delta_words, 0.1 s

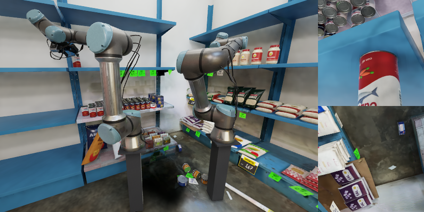R 446 30 1213, -5 86 52, -99 1 -11, 88. L -640 -111 1052, 2 54 84, -100 -1 3, 76. Camera 794, 0 26 97, 100 1 0

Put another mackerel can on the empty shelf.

L right 1 up 5 near 6 tipaway 1 ccw 1 open 1
